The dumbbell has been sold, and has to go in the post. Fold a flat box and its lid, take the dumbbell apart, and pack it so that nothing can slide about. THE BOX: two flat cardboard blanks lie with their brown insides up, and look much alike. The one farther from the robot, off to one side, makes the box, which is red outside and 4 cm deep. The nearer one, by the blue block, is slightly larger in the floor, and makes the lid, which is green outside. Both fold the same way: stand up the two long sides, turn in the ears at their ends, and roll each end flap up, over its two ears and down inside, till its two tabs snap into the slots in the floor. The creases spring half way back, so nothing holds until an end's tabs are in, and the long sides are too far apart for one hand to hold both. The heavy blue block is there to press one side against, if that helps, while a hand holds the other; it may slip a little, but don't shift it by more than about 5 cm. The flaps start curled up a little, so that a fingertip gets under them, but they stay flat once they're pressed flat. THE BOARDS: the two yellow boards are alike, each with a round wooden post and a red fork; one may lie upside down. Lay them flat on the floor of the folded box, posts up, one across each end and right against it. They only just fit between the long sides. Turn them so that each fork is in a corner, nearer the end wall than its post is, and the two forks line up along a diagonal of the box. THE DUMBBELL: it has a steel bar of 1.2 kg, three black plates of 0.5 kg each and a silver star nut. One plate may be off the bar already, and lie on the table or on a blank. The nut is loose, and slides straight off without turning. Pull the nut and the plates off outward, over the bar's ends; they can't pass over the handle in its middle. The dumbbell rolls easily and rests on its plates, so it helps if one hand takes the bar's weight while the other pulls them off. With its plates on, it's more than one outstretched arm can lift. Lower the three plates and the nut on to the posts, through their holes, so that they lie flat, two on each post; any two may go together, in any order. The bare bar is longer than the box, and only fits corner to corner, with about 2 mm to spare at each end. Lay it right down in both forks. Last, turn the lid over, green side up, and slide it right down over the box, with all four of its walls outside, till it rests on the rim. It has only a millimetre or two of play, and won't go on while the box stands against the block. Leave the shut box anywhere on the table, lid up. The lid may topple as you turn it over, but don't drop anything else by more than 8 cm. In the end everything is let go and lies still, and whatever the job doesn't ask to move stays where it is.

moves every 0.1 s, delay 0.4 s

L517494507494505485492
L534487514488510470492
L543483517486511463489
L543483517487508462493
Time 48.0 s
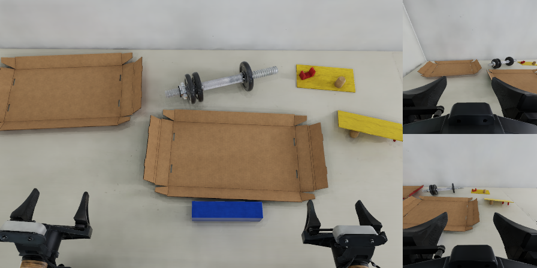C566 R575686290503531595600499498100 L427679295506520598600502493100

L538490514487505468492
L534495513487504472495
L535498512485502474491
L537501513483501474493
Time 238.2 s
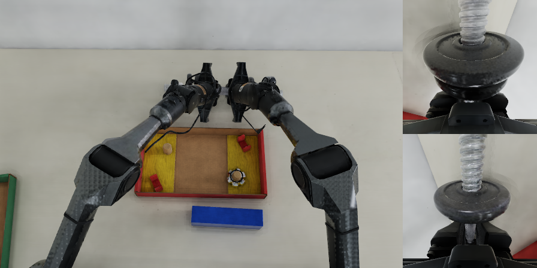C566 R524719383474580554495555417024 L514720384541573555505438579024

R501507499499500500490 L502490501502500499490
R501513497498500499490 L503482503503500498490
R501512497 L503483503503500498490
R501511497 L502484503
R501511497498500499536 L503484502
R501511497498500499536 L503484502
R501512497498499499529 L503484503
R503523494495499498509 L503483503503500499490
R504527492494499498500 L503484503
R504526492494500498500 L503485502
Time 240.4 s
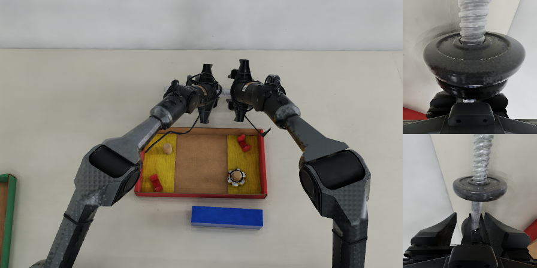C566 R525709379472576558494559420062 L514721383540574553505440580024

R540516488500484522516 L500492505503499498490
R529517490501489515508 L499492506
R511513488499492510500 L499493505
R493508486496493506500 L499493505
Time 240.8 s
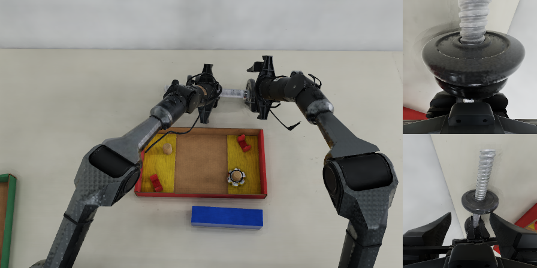C566 R538705378459575552495555417088 L514720382541574553506440580024

R487505485495493505500 L499493505
R488506485495494504500 L499494504
R489506486496495503500 L499494504
R492506489496496503500 L499494503
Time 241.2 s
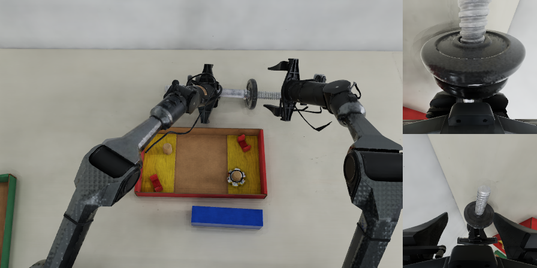C566 R551708379448567553492558419099 L514720383541574553506439579024

R495505492497497502500 L499495503
R497502495 L500494503
R499501498 L500495502
L501495501
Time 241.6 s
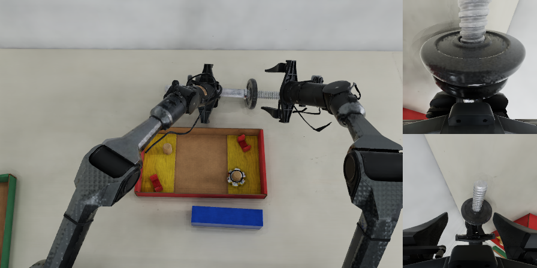C566 R549708377444566550494557418099 L515720383541574554506439579024

L501495502
L501495502
L500495502
L501495501
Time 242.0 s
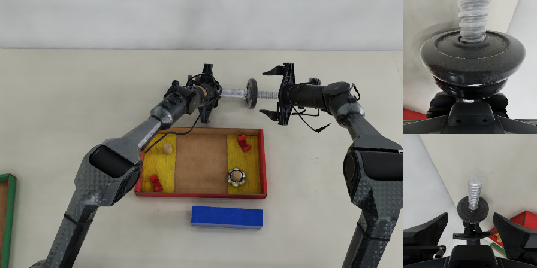C566 R548709375442566547495555417099 L515720383541573554505439579024

L501495501
L501495501
L500495501
L500495501
R494509504 L500495501
R487518508 L501495501
R484522511 L501495501
R484519515 L501495501
R487513517504501499500 L500495501
R489509518504501499500 L500496500
R493503514503501499500 L500495500
R496499510 L501495500
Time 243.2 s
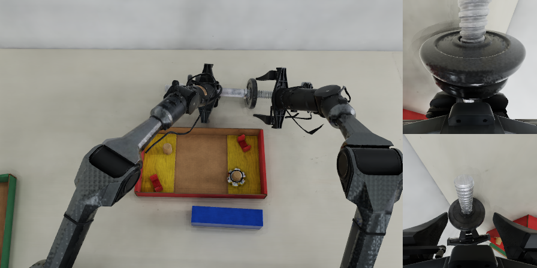C566 R543716375441567544495552415099 L515720383541573554505439579024

R498496506502501500460 L500495500
R498496505502500500460 L500495500
R498496504502500500460 L500495500
R497494505503500500460 L501495499
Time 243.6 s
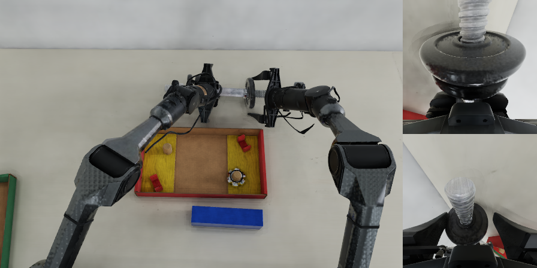C566 R541720379442567546495553415099 L514720383541573555505438579024

R499492505503500500460 L503495498
R499492505503501500460 L503495498
R499493505502501500460 L503495498
R499489504 L502495498
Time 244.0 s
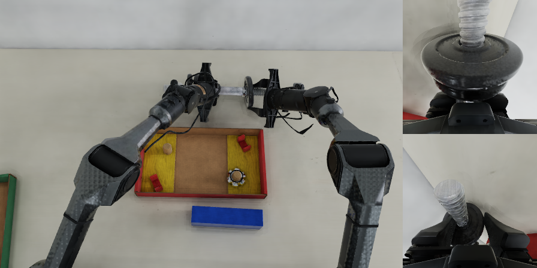C566 R541722379442568545495553415059 L514720384541573555504438579024

R498485503 L502495498
R498483503 L502495498
R499481503 L502495498
R506482503 L502495498
R513482503 L502495498
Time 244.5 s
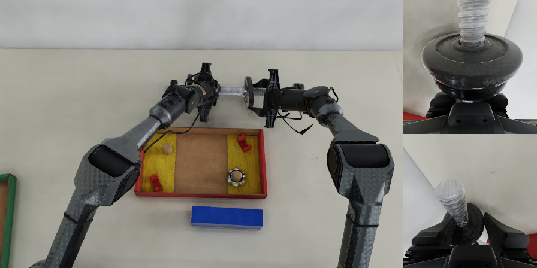C566 R541722379442568545495553415059 L514720384541573555504438579024

R512482503 L502494499
R515482502 L502494499
R519482502 L502495499
R521482502 L501494499
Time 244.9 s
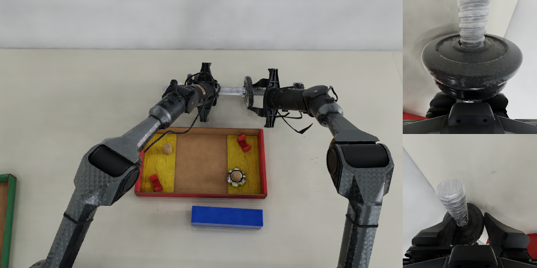C566 R541722379443568545496552415058 L513720384541573555504438579024

R520482503503501501490 L500495500
R521482503503501500490 L498494501
R522482504503502500490 L497494502
R524482504503502500490 L497494502
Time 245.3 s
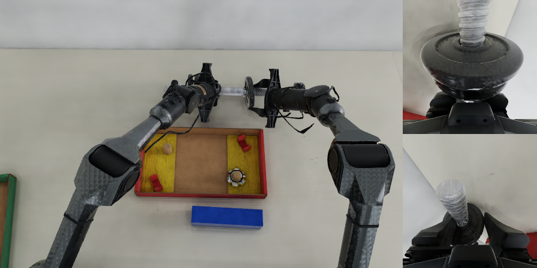C566 R541721378442568544496552415058 L514720384541573555503439579024

R527482504503502500490 L496494502
R527482505503502500490 L496494503
R526482505503503500490 L495494503
R524483506504503499490 L496495503
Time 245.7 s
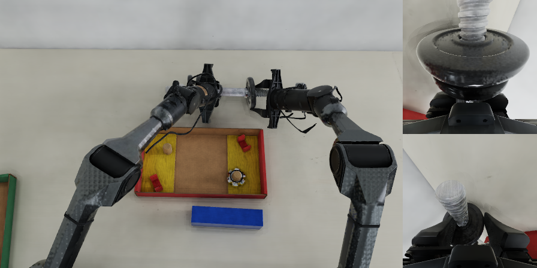C566 R542721378441568543497552414058 L515720383542573554503439579024

R524483507504503499490 L496494503
R524483507504503499490 L496494503
R524483507504503499490 L497494503
R522484507504503499490 L496494503
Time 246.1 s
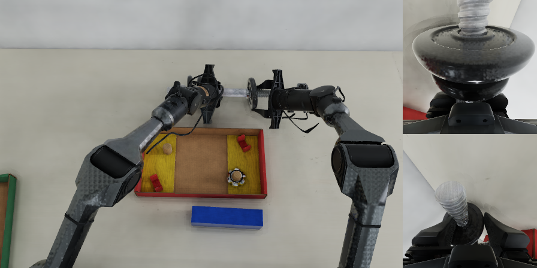C566 R543721377440568542497551414058 L516720382542573554503439579024

R519486507504504499490 L495495503
R517487508504504498490 L493496504
R517487508504504498490 L493496504
R516489508504503498490 L493496504
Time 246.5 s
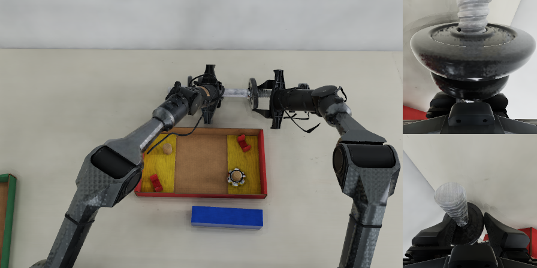C566 R544720376439567541498551414058 L517720382543572554503439579025

R515489509504503498490 L493496504
R515489509504503498490 L493496504
R515489509504503498490 L493496504
R515489509504503498490 L493496504
